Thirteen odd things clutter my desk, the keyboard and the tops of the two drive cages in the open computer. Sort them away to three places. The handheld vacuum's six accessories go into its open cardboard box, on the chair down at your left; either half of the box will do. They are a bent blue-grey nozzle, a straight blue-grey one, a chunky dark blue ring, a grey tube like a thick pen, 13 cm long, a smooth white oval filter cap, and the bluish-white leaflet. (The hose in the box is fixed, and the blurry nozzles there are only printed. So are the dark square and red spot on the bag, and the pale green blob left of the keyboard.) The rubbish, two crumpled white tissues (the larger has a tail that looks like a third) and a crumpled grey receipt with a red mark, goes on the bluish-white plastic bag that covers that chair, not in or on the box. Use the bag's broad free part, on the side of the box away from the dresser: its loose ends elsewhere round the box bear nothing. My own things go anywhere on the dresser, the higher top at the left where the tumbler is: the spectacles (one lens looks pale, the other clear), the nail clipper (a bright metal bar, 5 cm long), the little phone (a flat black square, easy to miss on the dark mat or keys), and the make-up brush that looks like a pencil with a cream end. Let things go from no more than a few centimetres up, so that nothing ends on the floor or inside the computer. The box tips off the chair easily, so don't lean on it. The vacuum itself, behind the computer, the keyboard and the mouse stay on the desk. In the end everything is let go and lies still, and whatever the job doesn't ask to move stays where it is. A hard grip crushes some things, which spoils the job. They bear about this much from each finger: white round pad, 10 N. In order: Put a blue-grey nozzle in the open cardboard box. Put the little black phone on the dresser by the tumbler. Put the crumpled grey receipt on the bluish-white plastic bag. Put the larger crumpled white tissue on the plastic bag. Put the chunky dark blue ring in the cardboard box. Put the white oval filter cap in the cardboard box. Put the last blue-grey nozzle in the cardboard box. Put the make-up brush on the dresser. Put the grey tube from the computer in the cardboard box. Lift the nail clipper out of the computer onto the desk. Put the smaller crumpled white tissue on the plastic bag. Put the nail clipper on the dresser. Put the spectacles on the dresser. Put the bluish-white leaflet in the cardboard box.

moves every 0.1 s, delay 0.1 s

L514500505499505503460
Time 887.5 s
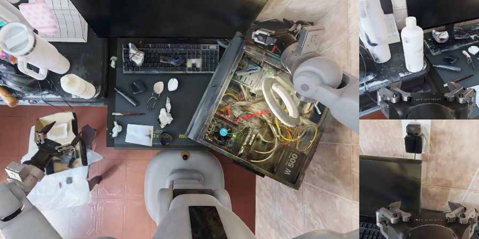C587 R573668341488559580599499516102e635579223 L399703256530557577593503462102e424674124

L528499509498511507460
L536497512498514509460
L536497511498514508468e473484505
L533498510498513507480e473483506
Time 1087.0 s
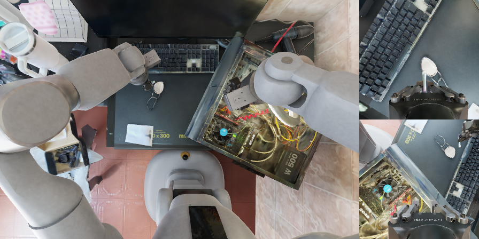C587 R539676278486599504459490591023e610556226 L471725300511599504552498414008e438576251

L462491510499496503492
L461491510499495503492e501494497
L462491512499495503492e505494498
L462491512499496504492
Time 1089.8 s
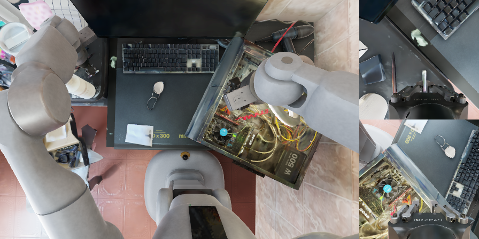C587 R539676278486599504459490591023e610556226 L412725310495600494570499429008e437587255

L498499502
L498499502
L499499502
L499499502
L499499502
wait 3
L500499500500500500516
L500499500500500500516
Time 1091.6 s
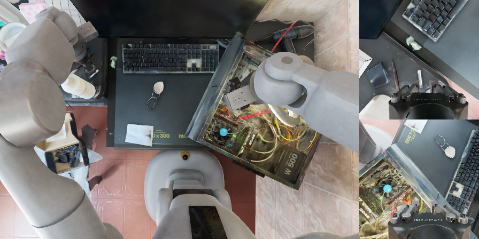C587 R539676278486599504459490591023e610556226 L417714311495600496556500417022e440577252

L517502493499519499500
L518503492499519499500e498494496
L519504492499519499500e495494496
L520504492499519498500
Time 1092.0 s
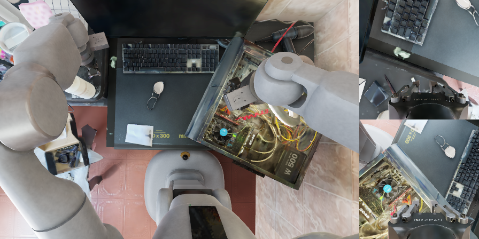C587 R539676278486599504459490591023e610556226 L423715308494600496530498405022e442574251

L519504492499520499500
L519503492499520499500
L520504492499519499500e497496497
L519504492499519499500e493497497
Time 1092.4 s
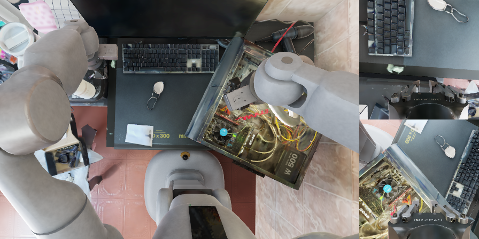C587 R539676278486599504459490591023e610556226 L430716306495600497502497400022e443571250

L520504492499519498500
L519503493499519499500
L519503493499520499500
L520503493499520499500e494498498
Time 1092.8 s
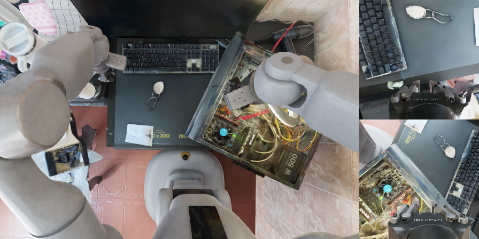C587 R539676278486599504459490591023e610556226 L437717303496600498474497404022e443570249

L518504492499519499500e490499497
L519504492499518498500
L519504492499519499500
L519503492499520500500
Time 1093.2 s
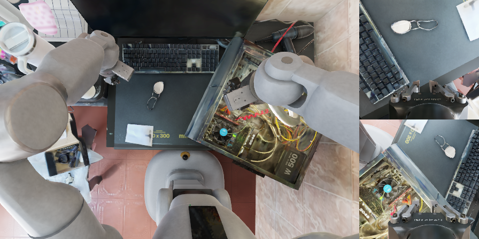C587 R539676278486599504459490591023e610556226 L444719301496600498448496415022e442570249

L520503492499520499500e493500498
L519503492499520499500e487502498
L519504492499519498500
L520505491499519498500
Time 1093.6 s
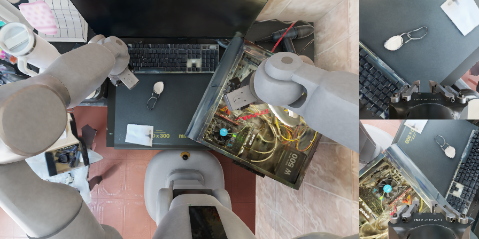C587 R539676278486599504459490591023e610556226 L451719299496600499425496434022e441570248

L518505491499519499500
L519504491499520499500e494504501
L519504491499520499500e490505501
L519505490498519499500
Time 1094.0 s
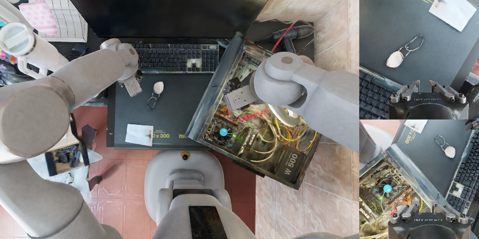C587 R539676278486599504459490591023e610556226 L458721297497600499409497458022e441570249

L520505491498519499500
L519504492499519499500e497505502
L518504491499519499500e492506501
L519505490499519498500
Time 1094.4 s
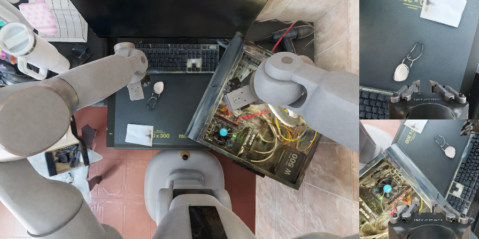C587 R539676278486599504459490591023e610556226 L464722294498600499401498485022e441571249

L519505491499520498500
L516505491499518499500
L511503493499511500500
L507506495499505500500e493509503
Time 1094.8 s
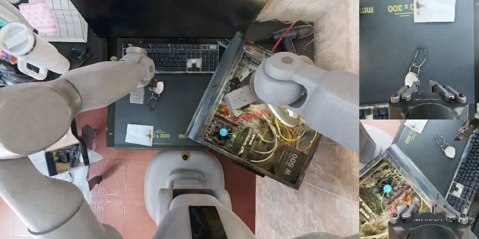C587 R539676278486599504459490591023e610556226 L471723292499600499401499510022e440573250

L504509497499503500500e490512504
L503510497499502500500
L502507499500502500500
L502506500500502500500
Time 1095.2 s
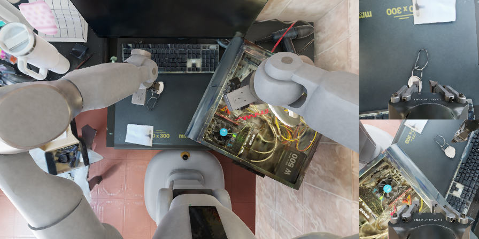C587 R539676278486599504459490591023e610556226 L472726291499600498401499515022e438576251

L503506500
L503506500500502500500
L503505499e495507502
L502503499e494505501
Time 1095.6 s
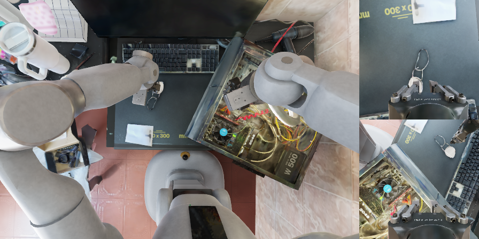C587 R539676278486599504459490591023e610556226 L473728291499600497401499517022e438578252

hold
hold
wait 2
L499511497
L499518495
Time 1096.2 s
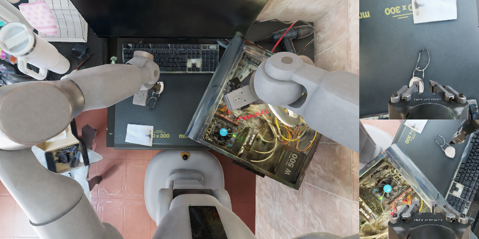C587 R539676278486599504459490591023e610556226 L473729291499600498402500517022e437579252

L499520493
L500510498
L500508500
L500509502e496510502
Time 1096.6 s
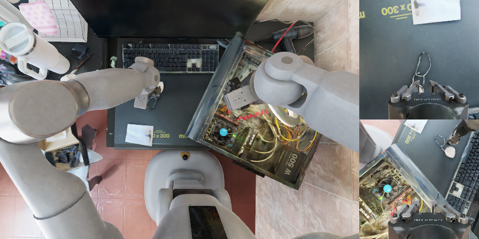C587 R539676278486599504459490591023e610556226 L473735289499600497402500517022e437584254

L500510500e495511503
L501508501
L500506502
L500506502
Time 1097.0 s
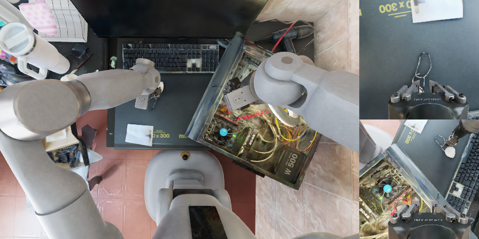C587 R539676278486599504459490591023e610556226 L473739289499600497402499518022e437587255

L501505501
L501506501
L501504501
L501502501
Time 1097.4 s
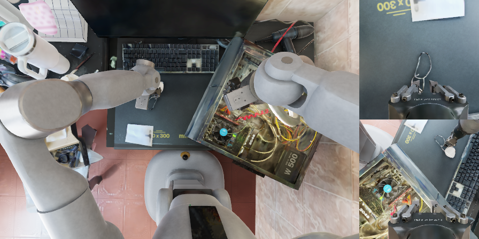C587 R539676278486599504459490591023e610556226 L473741289499600497402500517022e437589256

L501500502e496503500
Le496502499
hold
hold
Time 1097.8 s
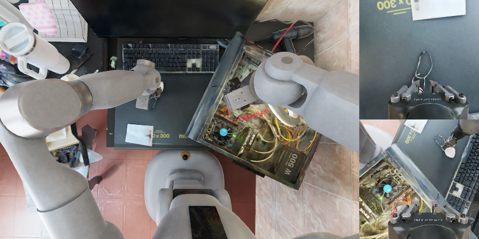C587 R539676278486599504459490591023e610556226 L473741289499600498402500518022e436589256

hold
L499500500500500500477
L499500500500500500477
L500500500500501500486
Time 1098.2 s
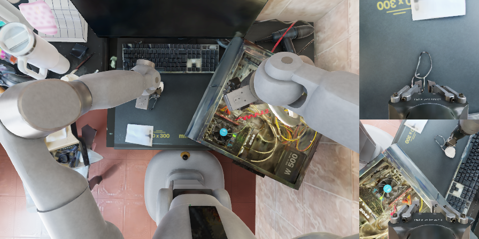C587 R539676278486599504459490591023e610556226 L473741289499600498402500517009e436589256

hold
hold
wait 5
L496477501
L491453503500499500497
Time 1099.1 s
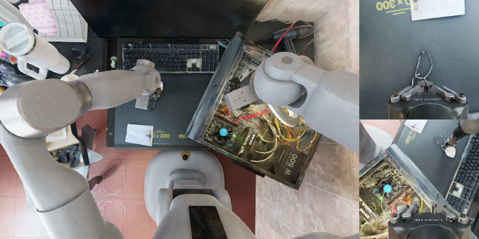C587 R539676278486599504459490591023e610556226 L473740289499600497402500518003e435588255

L480458511501495500497
L471478509500493500497
L476493504500494501497
L478492510501495501497
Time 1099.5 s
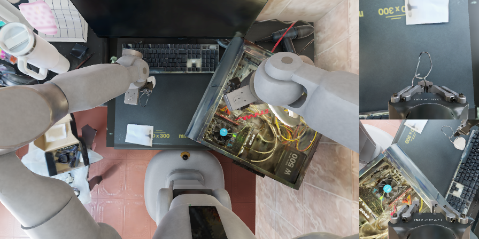C587 R539676278486599504459490591023e610556226 L465727291500600497401500512003e429580250

L473492511501494501497
L463491514501492501497e491492492
L465491513500492501497e493492493
L465490514501492501497
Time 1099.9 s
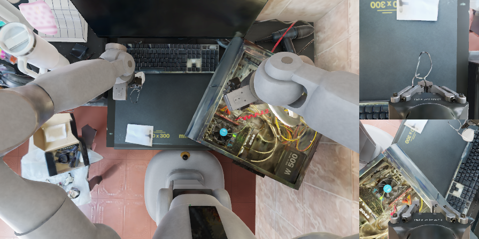C587 R539676278486599504459490591023e610556226 L454724295499600497400499503003e425578247

L465490515501492500497
L467491513500492500497
L468491513501491501497e497496496
L477493510501486501497e503494499
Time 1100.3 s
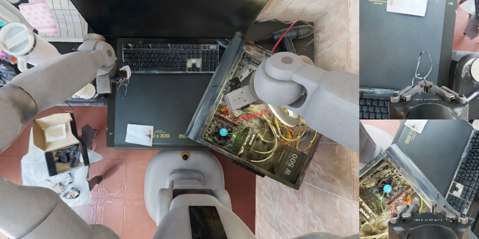C587 R539676278486599504459490591023e610556226 L441721299500600497400499492003e421577244

L484495508501481502497
L488496507501480502497
L487496506501481502497
L486496506501481502497
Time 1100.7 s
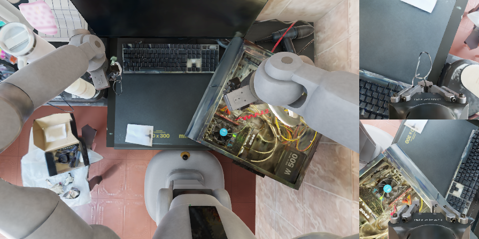C587 R539676278486599504459490591023e610556226 L436719302499600497406498466003e422576244

L487496506501481502497
L487496507502481502497
L487496506501481502497
L487496505501480502497
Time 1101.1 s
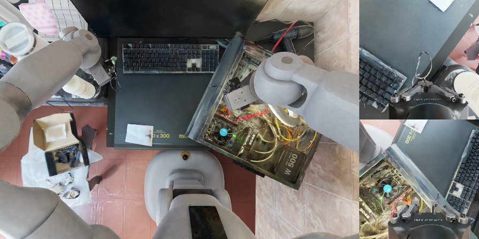C587 R539676278486599504459490591023e610556226 L432718303498600498419498441003e422576244

L486497506501480502497
L487497504501480502497
L487497505501480502497
L487497504500480501497
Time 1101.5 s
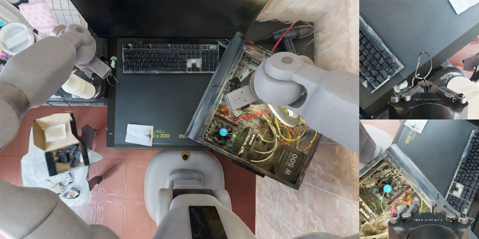C587 R539676278486599504459490591023e610556226 L427717305497600498440497420003e421576244

L487497505501480501497
L488497505501480501497
L489497504501480501497
L488497505501480502497
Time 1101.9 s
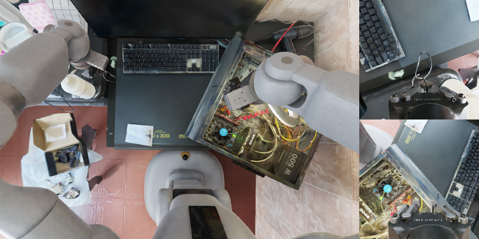C587 R539676278486599504459490591023e610556226 L423716307496600498466497406003e420577244

L489497505500481502497
L489497505500481501497
L488496505501480501497e493506498
L488496505501480501497
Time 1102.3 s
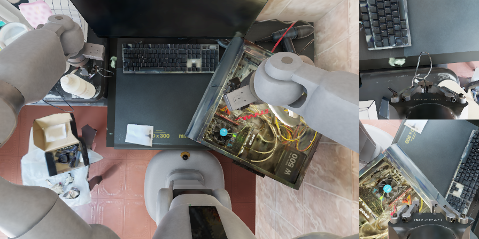C587 R539676278486599504459490591023e610556226 L419715308495600497494497400003e419579244

L490497504501480501497
L489497505501480501497
L489497504501480501497
L488497504500480501497
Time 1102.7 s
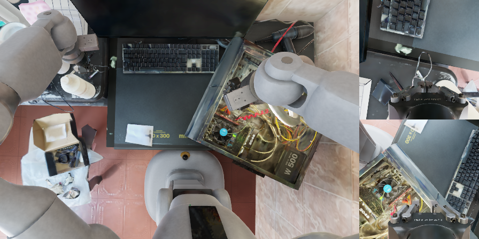C587 R539676278486599504459490591023e610556226 L415714310495600497523498403003e416581243

L489497504500480501497
L488497505501480501497
L489497505501480501497
L489498504501480501497e507501505
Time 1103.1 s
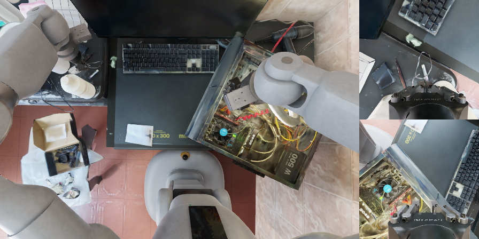C587 R539676278486599504459490591023e610556226 L410713312495600496550499414003e415584244

L491499505501480502497e510500507
L488499504500481503497
L491500504500481502497
L490507504501484501497e509506508
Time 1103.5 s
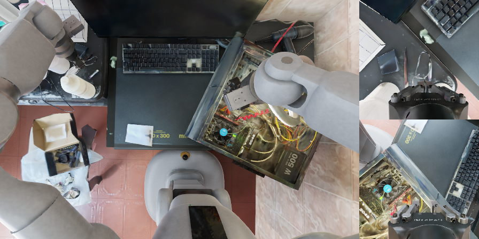C587 R539676278486599504459490591023e610556226 L407713313495600495573501432003e417585246

L490512504501488501497e513507510
L489509501500494502497
L495508501
L499509501e514504509
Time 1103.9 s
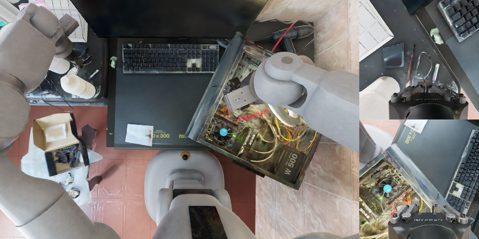C587 R539676278486599504459490591023e610556226 L404717314495600495582502443003e420588248

L500511500e518504511
L497508500
L497506500
L499506500
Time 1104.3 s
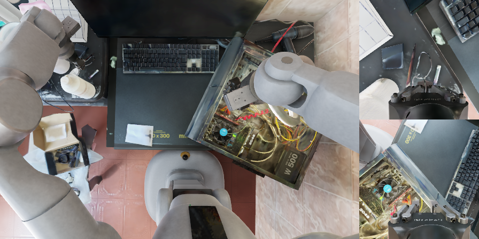C587 R539676278486599504459490591023e610556226 L404720314495600495582502443003e424589251

L500506501e517502509
L501506501e521502510
L497504500
L497502499
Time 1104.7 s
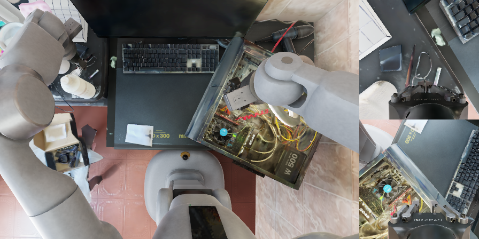C587 R539676278486599504459490591023e610556226 L404723315495600496582502443003e428590253

hold
hold
hold
L500499500500500500516
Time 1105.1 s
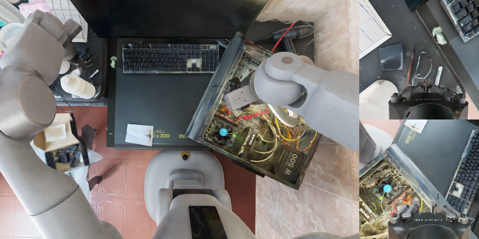C587 R539676278486599504459490591023e610556226 L403724314495600495582502443003e429590254

L500499500500500500516
L500498501500500500513e512499504
L501498500e515499505
L504478499499502501500
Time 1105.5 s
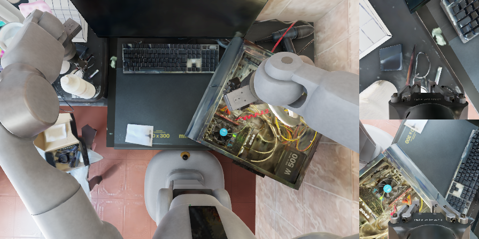C587 R539676278486599504459490591023e610556226 L404723315495600496582502443017e431589254

L510459497499503500500
L522467498501508499500
L529491491500513499500e519477496
L531508478498517498500e518483498
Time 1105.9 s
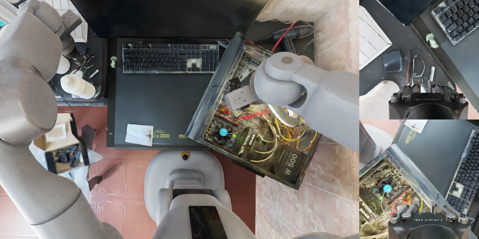C587 R539676278486599504459490591023e610556226 L410712315495600497577502436018e436579252

L527508477499518499500
L523508473500516499500
L525509469499514498500
L524509467499512498500e493485489
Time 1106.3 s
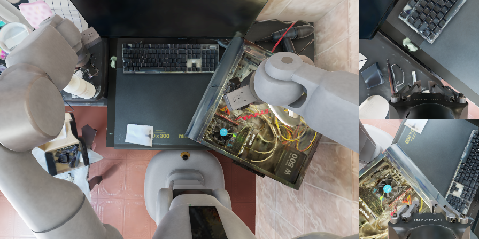C587 R539676278486599504459490591023e610556226 L419714308495600498561502421018e441574251

L523509467499511499500e490486489
L524509466499510498500
L524509466499510498500
L521509466499509498500
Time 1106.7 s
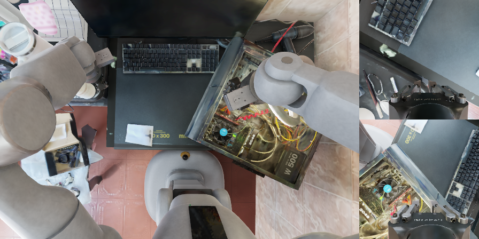C587 R539676278486599504459490591023e610556226 L429718295497600499545501411018e439567247

L522508466499509498500e491492492
L521508466499508499500e488494492
L521508465499507499500
L520509465499509499500
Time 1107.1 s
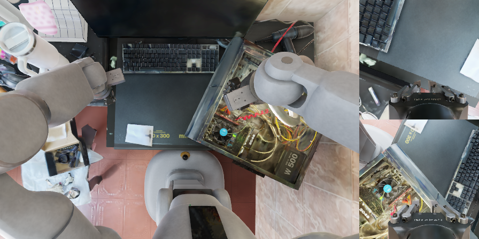C587 R539676278486599504459490591023e610556226 L437721283498600499534500406018e437564244

L520508465500511498500
L521508466500511498500e494498496
L520508465499511499500e493500497
L520508465499511499500
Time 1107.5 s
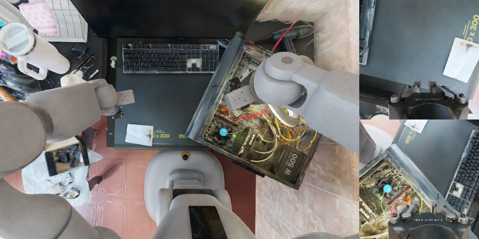C587 R539676278486599504459490591023e610556226 L444725270499600500519500402018e437563243

L520508466499512498500
L520508465499512498500
L519508466499512499500e497505503
L512505477499507499500e492505501
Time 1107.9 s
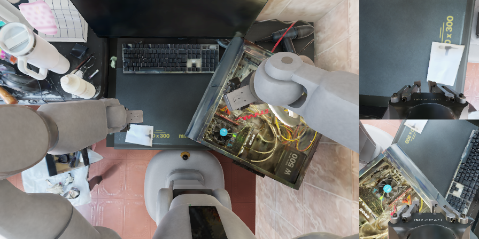C587 R539676278486599504459490591023e610556226 L452728258501600500503500400018e437563243

L510504480499505499500
L510505482500507500500
L512505478499507499500
L507503486500505499500e493505501
